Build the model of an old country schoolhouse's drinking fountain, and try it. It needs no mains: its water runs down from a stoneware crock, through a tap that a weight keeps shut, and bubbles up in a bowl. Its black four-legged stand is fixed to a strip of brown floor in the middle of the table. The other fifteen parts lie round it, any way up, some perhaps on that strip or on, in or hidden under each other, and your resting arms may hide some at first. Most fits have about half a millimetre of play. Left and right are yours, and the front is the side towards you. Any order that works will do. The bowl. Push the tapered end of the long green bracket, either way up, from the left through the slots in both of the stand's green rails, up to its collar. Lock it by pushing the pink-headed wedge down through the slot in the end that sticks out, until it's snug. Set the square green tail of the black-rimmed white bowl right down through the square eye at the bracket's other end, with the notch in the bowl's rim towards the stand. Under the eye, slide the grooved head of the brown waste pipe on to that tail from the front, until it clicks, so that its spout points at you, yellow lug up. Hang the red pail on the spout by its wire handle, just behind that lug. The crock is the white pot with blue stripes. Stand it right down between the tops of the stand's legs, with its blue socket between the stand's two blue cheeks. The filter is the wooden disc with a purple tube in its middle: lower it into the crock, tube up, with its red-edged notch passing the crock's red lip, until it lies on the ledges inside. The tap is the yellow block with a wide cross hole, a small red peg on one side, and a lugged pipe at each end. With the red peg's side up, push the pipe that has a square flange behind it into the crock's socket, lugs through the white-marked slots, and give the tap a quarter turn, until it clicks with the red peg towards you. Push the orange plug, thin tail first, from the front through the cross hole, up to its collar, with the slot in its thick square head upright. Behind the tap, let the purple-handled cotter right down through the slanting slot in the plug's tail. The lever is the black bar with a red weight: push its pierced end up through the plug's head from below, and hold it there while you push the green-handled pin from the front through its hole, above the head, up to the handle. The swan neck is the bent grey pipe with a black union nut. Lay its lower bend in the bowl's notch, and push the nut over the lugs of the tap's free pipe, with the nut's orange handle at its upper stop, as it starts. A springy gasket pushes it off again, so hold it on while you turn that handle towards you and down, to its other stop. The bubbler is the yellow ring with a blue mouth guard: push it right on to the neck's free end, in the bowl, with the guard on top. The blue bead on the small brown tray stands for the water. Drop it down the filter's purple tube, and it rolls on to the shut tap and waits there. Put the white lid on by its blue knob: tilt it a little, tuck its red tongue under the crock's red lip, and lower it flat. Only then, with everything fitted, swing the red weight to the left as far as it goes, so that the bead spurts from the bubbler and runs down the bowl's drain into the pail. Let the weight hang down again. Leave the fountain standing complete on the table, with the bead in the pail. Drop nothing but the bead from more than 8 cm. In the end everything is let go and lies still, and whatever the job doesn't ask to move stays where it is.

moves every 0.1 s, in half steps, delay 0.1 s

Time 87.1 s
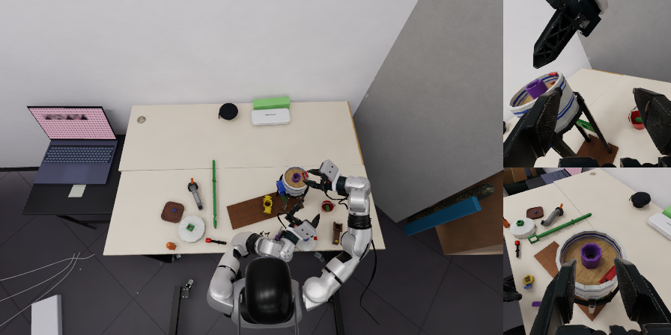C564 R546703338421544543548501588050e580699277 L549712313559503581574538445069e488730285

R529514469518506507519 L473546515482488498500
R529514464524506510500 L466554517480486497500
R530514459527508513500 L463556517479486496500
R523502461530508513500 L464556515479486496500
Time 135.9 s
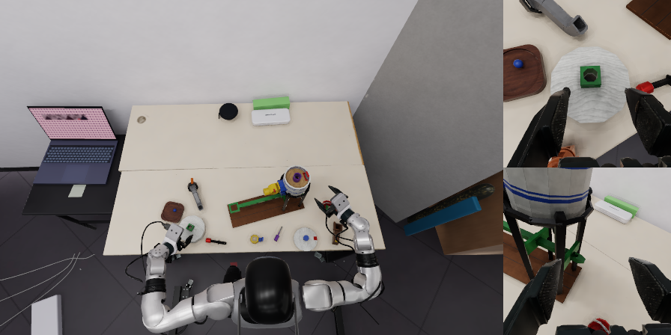C564 R565730333445528579577480561069e591724252 L430759301532571563589501454054e428712231

L489500497
L494498497
L496498499
L496498499
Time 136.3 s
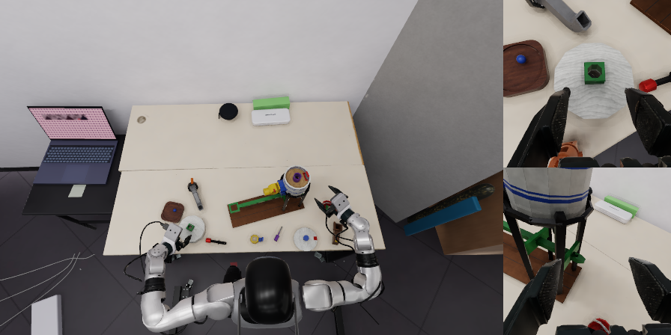C564 R565730333445528579577480561069e591724252 L429759301531572562589501454054e428711231

L496498499
L496498499
hold
hold
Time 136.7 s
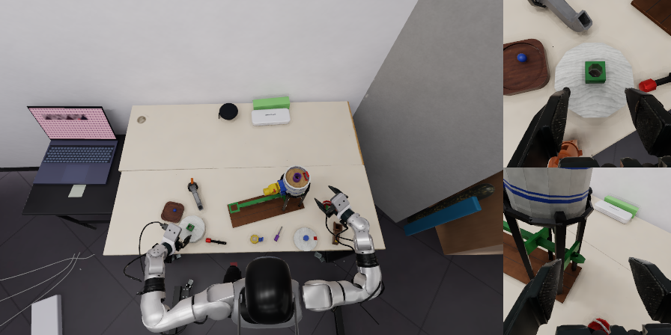C564 R565730333445528579577480561069e591724252 L429759301531572563590500455054e428711232

hold
hold
L506514511
L511524523
L511526517
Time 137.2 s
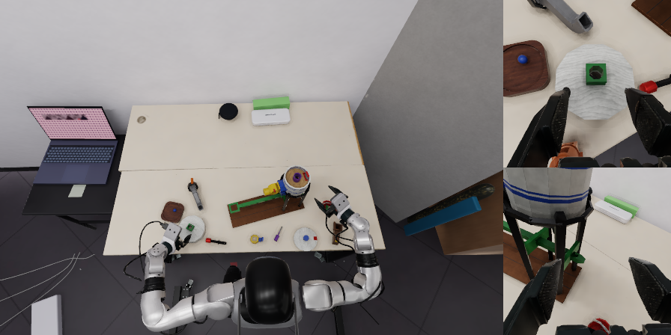C564 R565730333445528579577480561069e591724252 L430760303531571563589501455054e428711233

L510530510
L508526509
L510524513499498499500
L507524507
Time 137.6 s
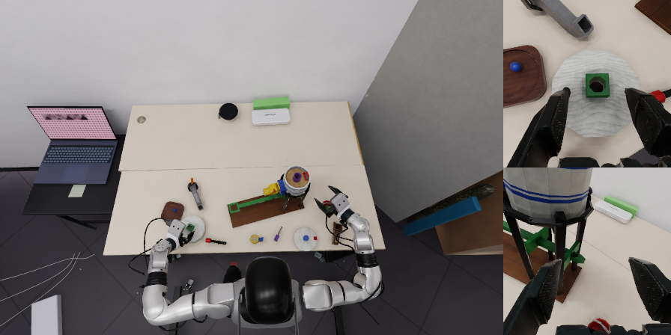C564 R565730333445528579577480561069e591724252 L432764306531571563590500456054e428713236

L504516504
L504516501
L506514506
L507516510
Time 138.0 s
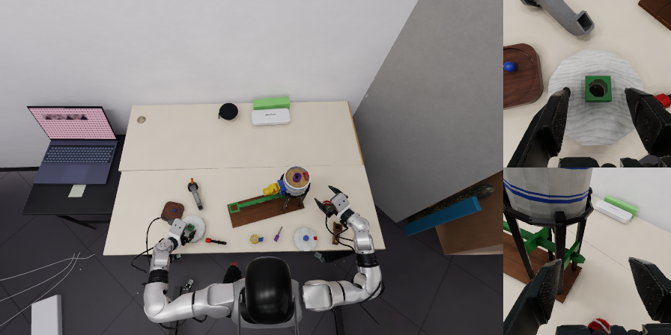C564 R565730333445528579577480561069e591724252 L432765307531571563590500456054e428714238

L506518506
L503516500
L500510497
L499506499499500501460
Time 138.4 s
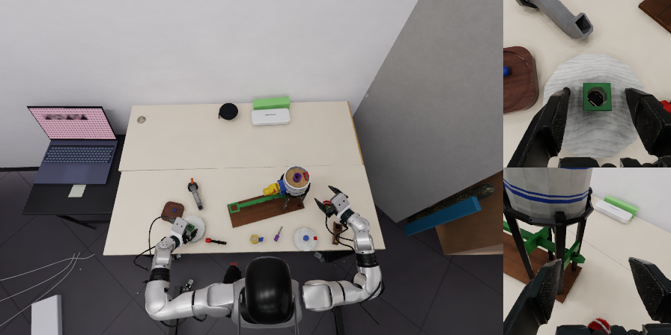C564 R565730333445528579577480561069e591724252 L433767308532571563590498456054e428716239

L500504500499502501460
L500504500499502501472
L501504499499502501488
L500504497500500500488
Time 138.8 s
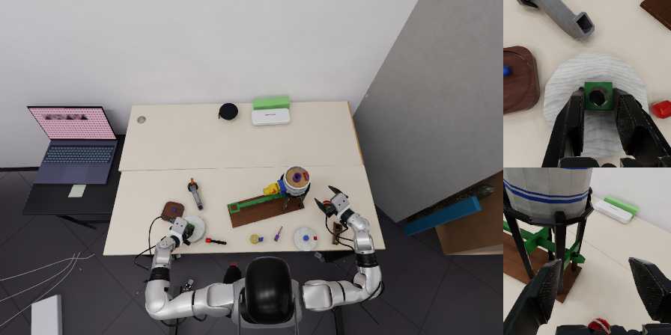C564 R565730333445528579577480561069e591724252 L433767309531571563590499456025e428716239

L500504497500500500488
L500504497
L500504497
hold
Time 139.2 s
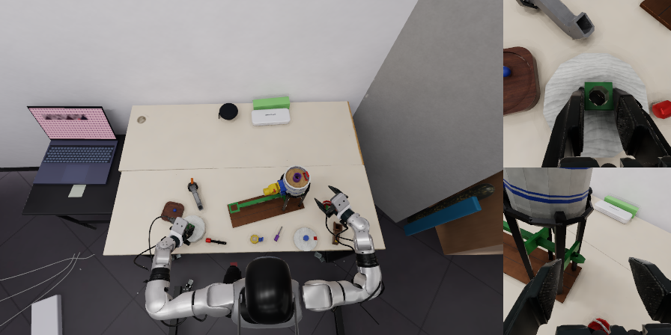C564 R565730333445528579577480561069e591724252 L433767309532571563590499456025e428715239

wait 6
R492502491494496506461 L500482497
R483506483489492508461 L500462497
R466508469481486515474 L501440501
R455510457477480520493 L508422514506502497490
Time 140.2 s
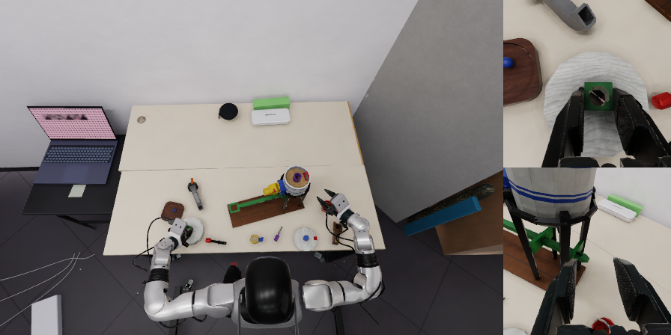C564 R563730331442530575575485564031e592723252 L431765306529574560591499458025e428713238

R447508449473476524500 L520430520513510502490
R445506447471474525500 L528448517517516506490
R444502446471472525500 L538462513524524513490
R445500447471472525500 L540466509527530519490
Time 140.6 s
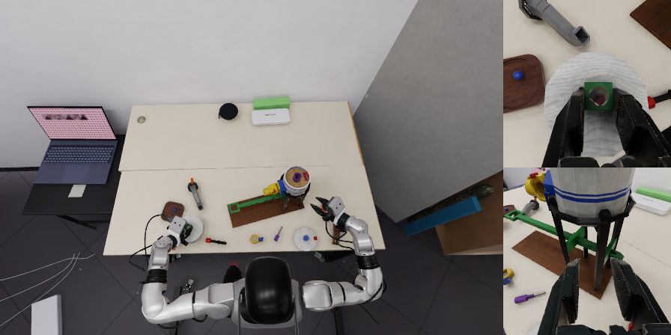C564 R553731322426532559564508576031e592722251 L435758306532572562587504450025e428710236

R447498449471472525500 L541464510531534523490
R447494449470472527500 L538464510534534526490
R448492450470470527500 L538466507532534527490
R448490450470470527500 L535466507531532529490
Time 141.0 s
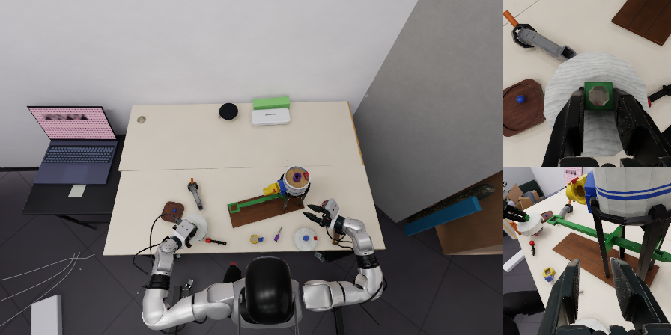C564 R546730315415528543551526582031e592722252 L440755306533568566576521439025e428712232

R452488454469472528500 L535464507531532529490
R455486457467474527500 L535466505532532527490
R455484463466474528500 L537466503532534527490
R454484464466476528500 L538466502532534527490
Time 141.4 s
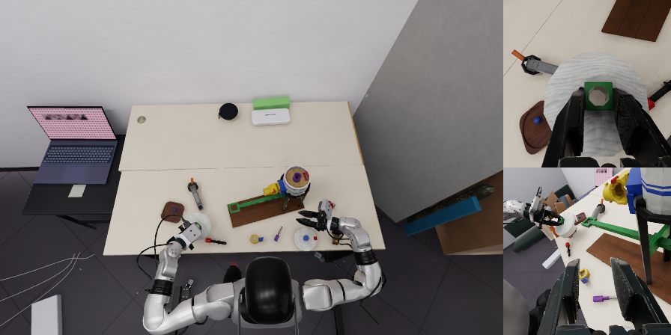C564 R537726307405520523529548583031e591722257 L445751306535563570557545431025e429713229

R455482466464476529500 L540466503532534527490
R455482468466474528500 L541468502531534526490
R456480473467474527500 L544468499531534526490
R456482475466472525500 L545470498529534524490
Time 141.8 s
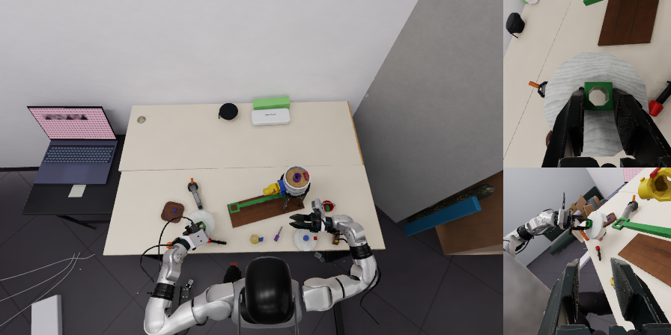C564 R530723303401509508512562577031e589723261 L450748306538558572539561431025e430713227

R456482475466472525500 L547470496529534524490
R456482478466472525500 L547470496529536524490
R458482483466472525500 L545472492527536524490
R458480485467470524500e458530546 L547472491527536524490
